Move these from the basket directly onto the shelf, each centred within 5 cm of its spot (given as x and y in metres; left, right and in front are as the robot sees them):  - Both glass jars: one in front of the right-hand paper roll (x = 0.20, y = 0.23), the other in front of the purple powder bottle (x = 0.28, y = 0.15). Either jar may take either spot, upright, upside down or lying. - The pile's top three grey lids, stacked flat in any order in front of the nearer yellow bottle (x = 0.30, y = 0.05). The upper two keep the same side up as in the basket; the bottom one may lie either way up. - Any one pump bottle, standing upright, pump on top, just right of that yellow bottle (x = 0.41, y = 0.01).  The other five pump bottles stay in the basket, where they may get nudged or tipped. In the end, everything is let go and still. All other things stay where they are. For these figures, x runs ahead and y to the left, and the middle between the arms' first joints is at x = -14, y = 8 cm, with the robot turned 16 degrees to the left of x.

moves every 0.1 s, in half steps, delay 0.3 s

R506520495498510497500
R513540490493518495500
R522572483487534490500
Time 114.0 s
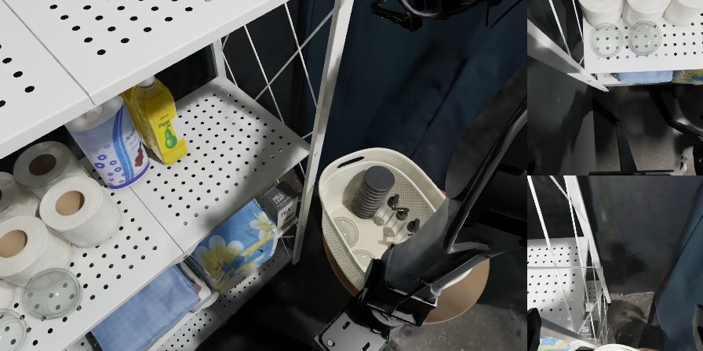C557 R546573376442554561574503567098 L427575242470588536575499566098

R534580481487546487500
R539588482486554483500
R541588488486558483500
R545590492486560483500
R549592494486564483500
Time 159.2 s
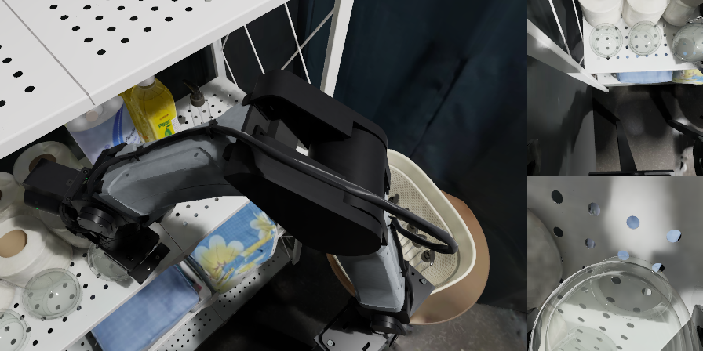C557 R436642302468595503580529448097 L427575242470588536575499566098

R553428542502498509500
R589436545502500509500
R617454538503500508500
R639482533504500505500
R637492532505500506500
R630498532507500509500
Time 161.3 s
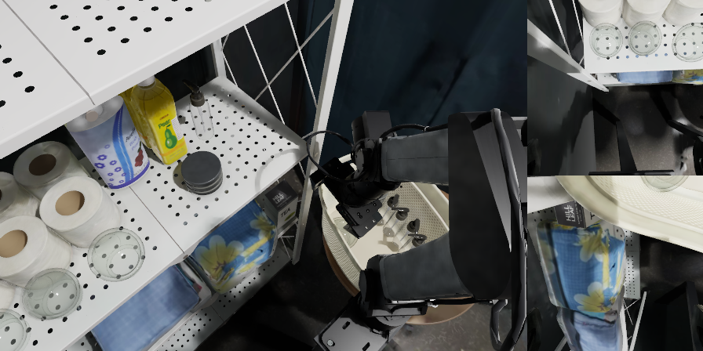C557 R534659332476595520559531425097 L427575242470588536575499566098

R560604547528514506500
R556610545528520506500
R548606548532524505500
R546602555534526504500
R538578554534522501500
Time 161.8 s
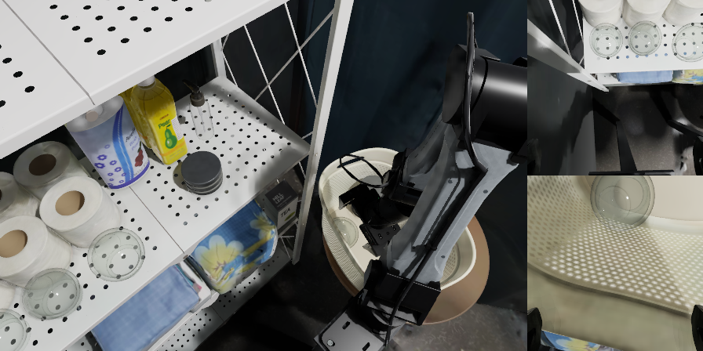C557 R549684332475595519547529417097 L427575242470588536575499566098

R531556549531520501500
R520518548527512502500
R510496538521508504500
R501484530517502505500
R495486519513502507500
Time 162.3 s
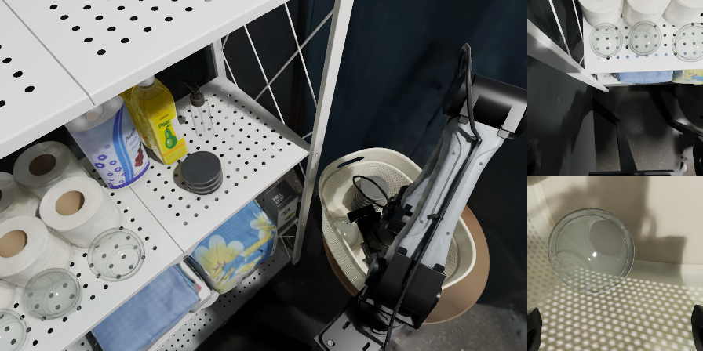C557 R557706334479593530534535413097 L427575242470588536575499566098

R492486512511500507500
R490488510509500508500
R488488507506500508500
R488490504506500508500
R488490504506500508500
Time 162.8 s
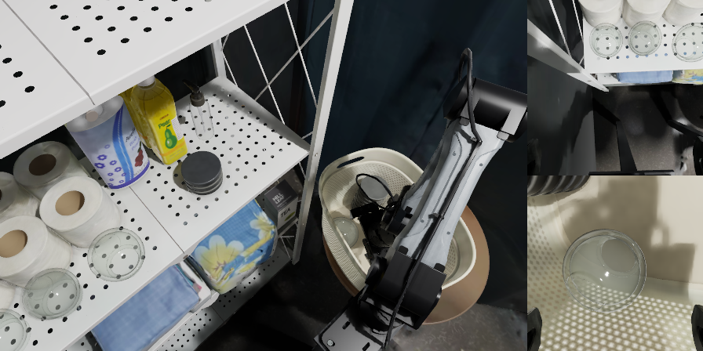C557 R559707338481592535533540414097 L427575242470588536575499566098

R488490504506500508500
R488490504505500509500
R487490503505500509500
R488490501505500509500
R490490500503500508500
R491492502503500508500
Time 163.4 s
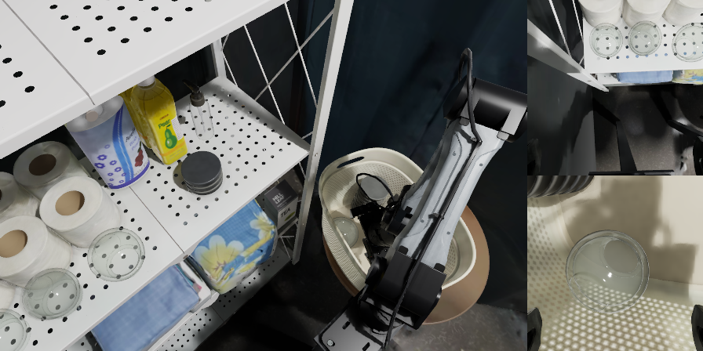C557 R559706338481591536532541415097 L427575242470588536575499566098

R490492500502500506500
R490492500502500506500
R490492500502500506500
R490492500502500506500
R490492500504500505500
R493492501
R493492501
R494494502
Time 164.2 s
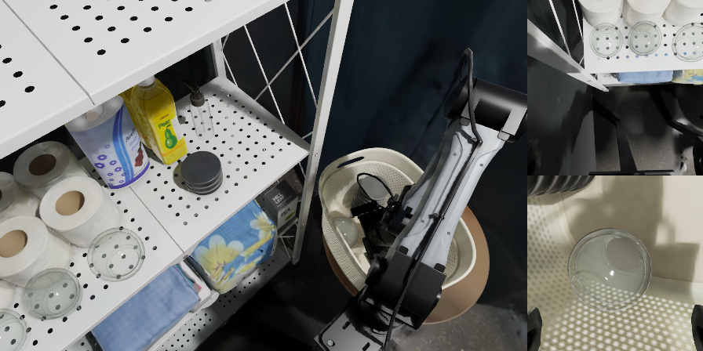C557 R559706338480591537531541415097 L427575242470588536575499566098

R494494502
R494494502
R494494502
R494494502
R494494502
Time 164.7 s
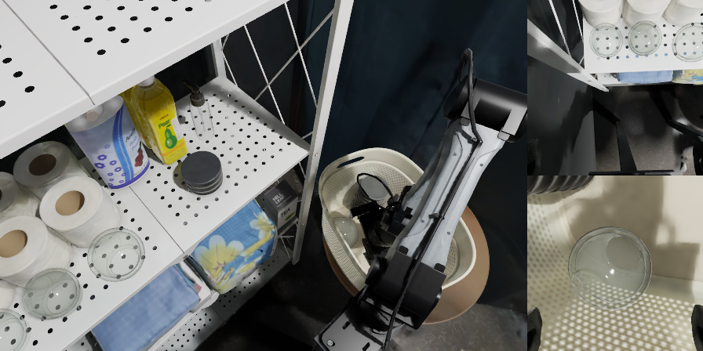C557 R559706338480591537531542415097 L427575242470588536575499566098

R497494502
R497496502
R497496502
R497496502
R497496502
R497496502
R497496502
R498496501
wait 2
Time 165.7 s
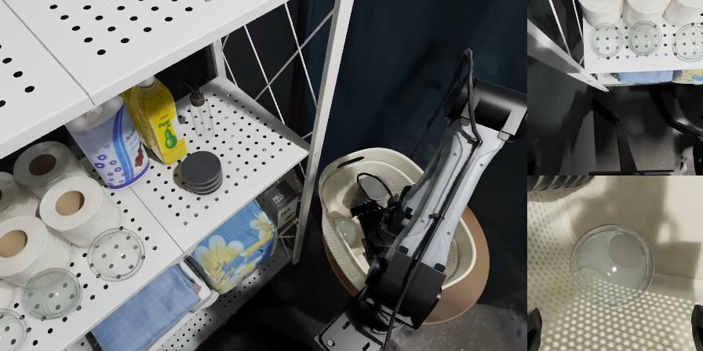C557 R558706338479590538531543415097 L427575242470588536575499566098

R501498502
R501498502
R496518511
R492536519
R484560528
R476572531
R479568535
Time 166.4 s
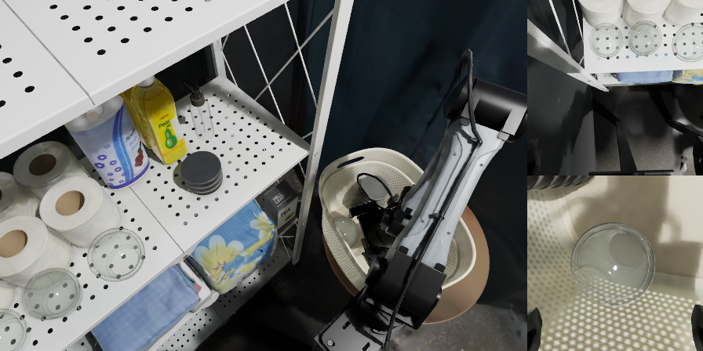C557 R558706338478590538530543415097 L427575242470588536575499566098

R485560530
R493550526502506496500
R499542524502506496500
R498536520
R495530517499502498500
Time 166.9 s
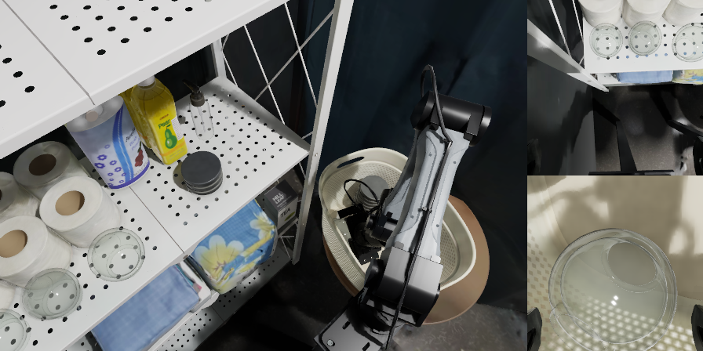C557 R553719344476590538530544415097 L427575242470588536575499566098

R496520511
R498514504
R499510498
R500508497
R499508496
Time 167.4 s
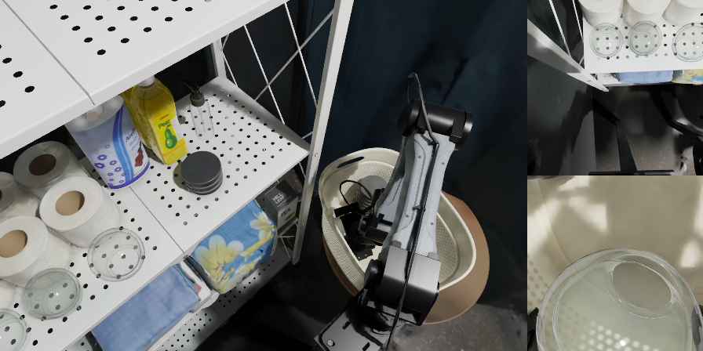C557 R552725347477589540529545415097 L427575242470588536575499566098

R499508496
R498508497
R499508496
R499508496
R499508496
R499508496
R499508496
R499506496
R499506496
R500504497
R500504497
R499502496
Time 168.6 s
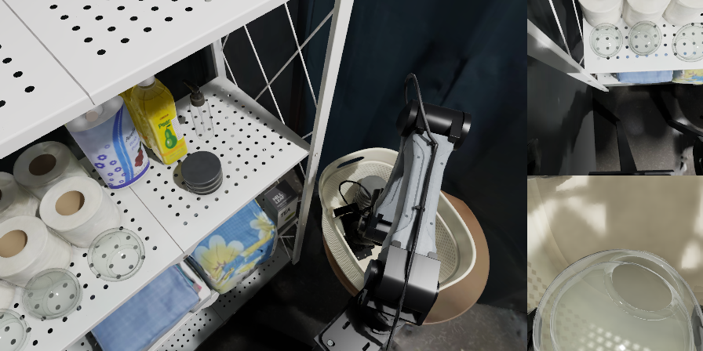C557 R552725347477589539529545415097 L427575242470588536575499566098

R499502496
R499502496
R499502496
R499502496
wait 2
R499502498499500498494
R499500498500500500494
R500500500500500500488
R500500500500500500488
R501500502500500500488
R501498502500500500494
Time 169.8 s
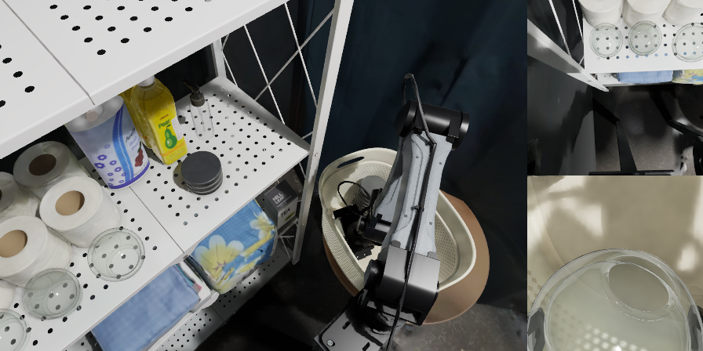C557 R552726347478590538530544415092 L427575242470588536575499566098

R500500500500500500494
R505474506500500500494
R511450511503500500504
R517406515503498498500
R526364530509496495500
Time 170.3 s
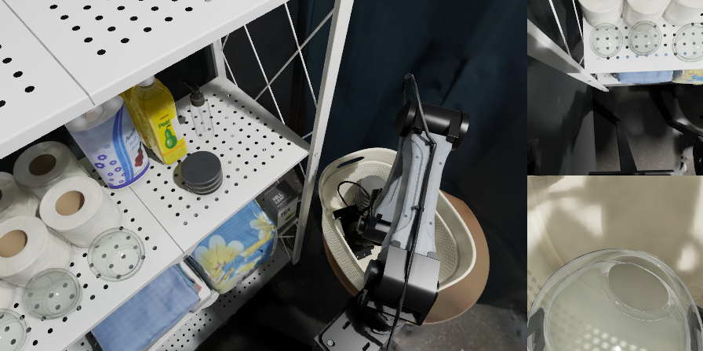C557 R552726347478590538530544415091 L427575242470588536575499566098

R533334545515492493500
R538326549518490494500
R525330529513488494500
R508336507508486497500
R480342485503484500500
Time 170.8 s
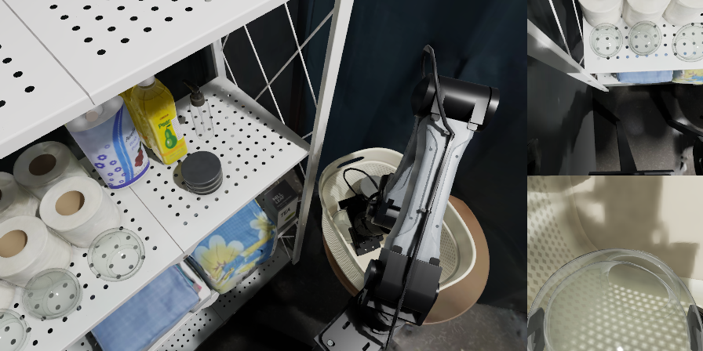C557 R553707347479591536532541415091 L427575242470588536575499566098

R463346473497484502500
R444352468498482504500
R424360458495480504500
R403378445492482506500
R394392434489486506500
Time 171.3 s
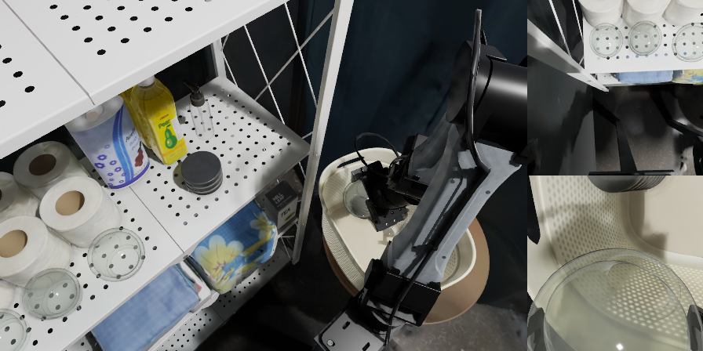C557 R554674348480589540539545419091 L427575242470588536575499566098

R386406430488488507500
R386414430489492506500
R382420435489496506500
R383420445494500505500
R379416460498502504500
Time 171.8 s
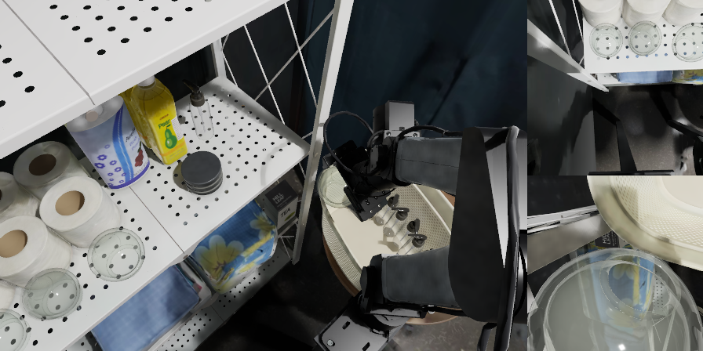C557 R533650340473589536553545428091 L427575242470588536575499566098

R376414473504506505500
R371416482505508506500
R368422487506508508500
R361430492507508509500
R355434495509506511500
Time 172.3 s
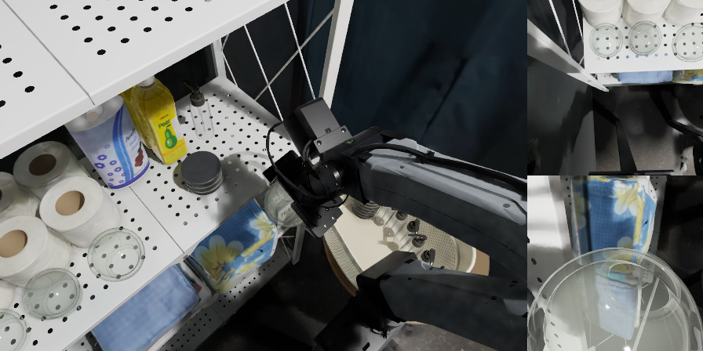C557 R506638324469592524564539434091 L427575242470588536575499566098

R347442504510504513500
R343448512508500514500
R346466530510498515500
R347478545508494517500
R358494562509492518500
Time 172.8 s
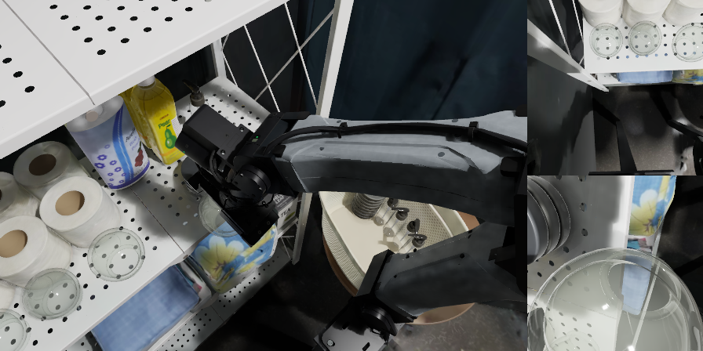C557 R478632317470593520570536438091 L427575242470588536575499566098

R365502568509490521500
R386504559509490521500
R407500550509490521500
R430492540509492521500
R451500531508494517500
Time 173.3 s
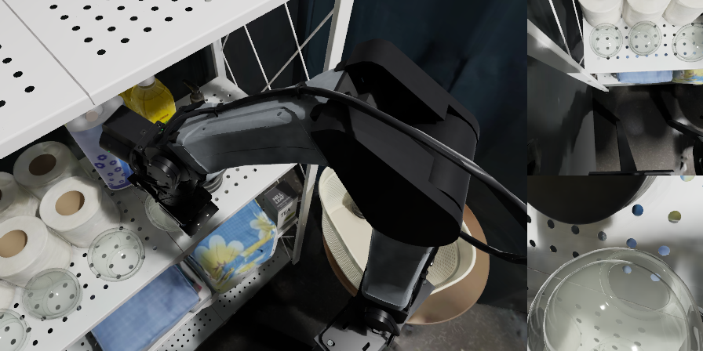C557 R454639323471594517574534441091 L427575242470588536575499566098

R469500525507498512500
R481498521503498508500
R490496516
R494496515
R496496514
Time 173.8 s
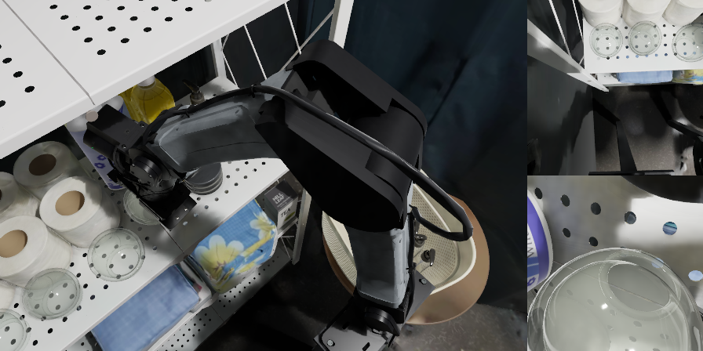C557 R444641326463591518573541445091 L427575242470588536575499566098

R496496514
R496496514
R496496514
R496496514
R496496514
R497496510
R498496507
R499496506
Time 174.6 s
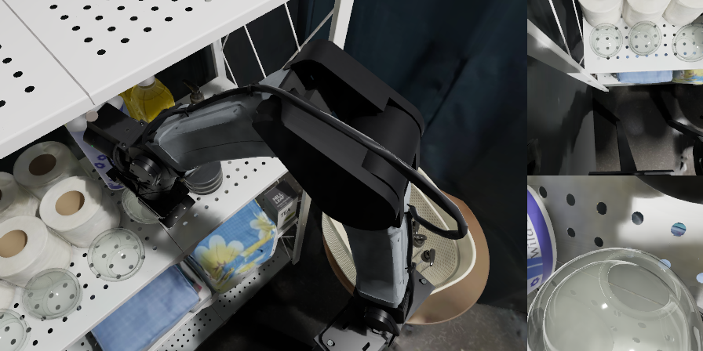C557 R444641327462591518573541446091 L427575242470588536575499566098

R498496504
R498496504
R498496504
R498496504
R499496506
R498496504
R498496504
R498496504
R498496504501502502514
R498496504501502502507
R498496504501502502506
R498494504
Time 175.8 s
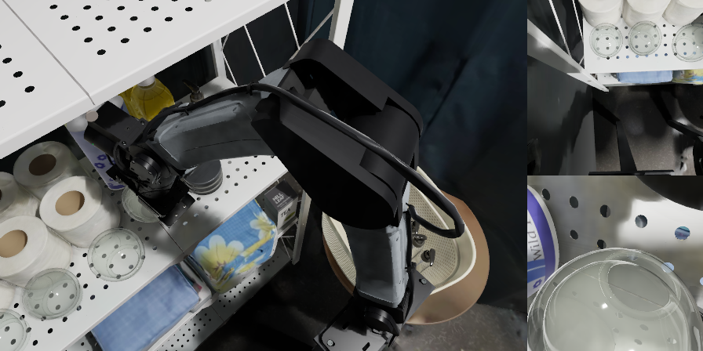C557 R443641328462591518573542446092 L427575242470588536575499566098

R497492502
R495492504
R510476513504500505500
R525460521504500505500
R545440528507500505500
R561422526508500507500
R595416504518498504500
R621422486529496498500
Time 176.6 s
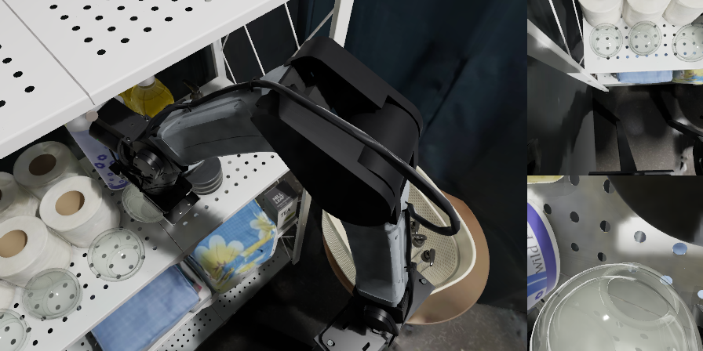C557 R445641331463591519572541445097 L427575242470588536575499566098

R646438471538494490500
R652442476546496487500
R651450488550496486500
R649456495550496486500
R627468499544496485500
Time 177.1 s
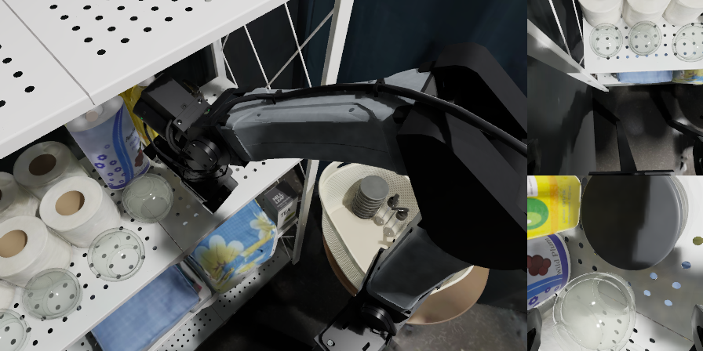C557 R465627331461587531572550452097 L427575242470588536575499566098

R607476500537496486500
R564488500526498487500
R538500500515498490500
R518504501507498492500
R512506499503498495500
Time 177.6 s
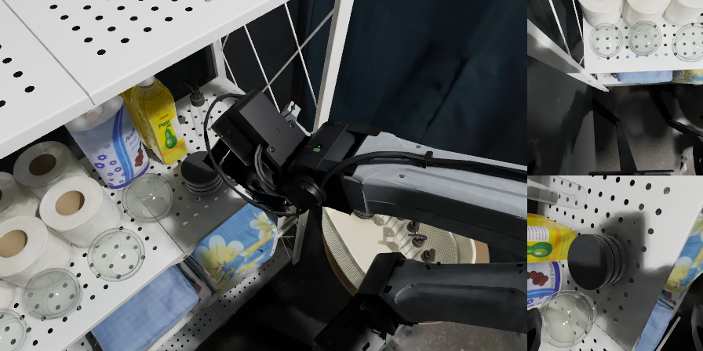C557 R489619329463577553575558468097 L427575242470588536575499566098

R510502500
R509502498
R509502498
R509502498
R509502498
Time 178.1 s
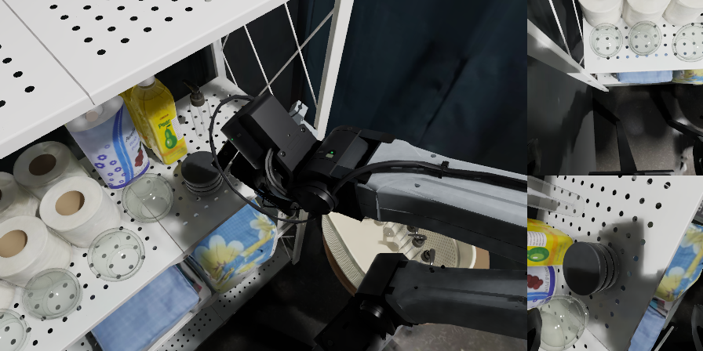C557 R491619329465576555577556471097 L427575242470588536575499566098

R509502498
R509502498
R507502499
R504498499
hold
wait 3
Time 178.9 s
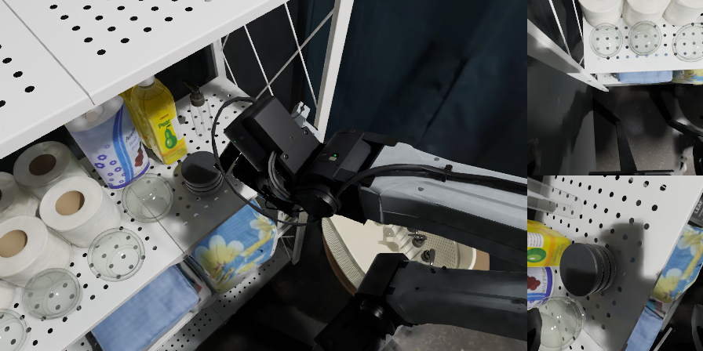C557 R493619329466576555578556471097 L427575242470588536575499566098

hold
hold
hold
hold
hold
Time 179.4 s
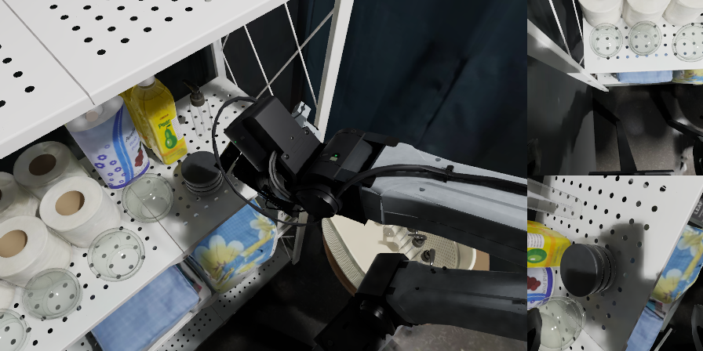C557 R493619329466576556578556471097 L427575242470588536575499566098

hold
hold
hold
hold
hold
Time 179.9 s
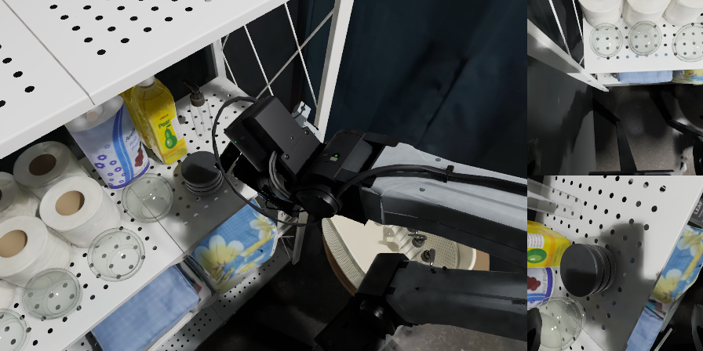C557 R493619329466576556578556471097 L427575242470588536575499566098

done
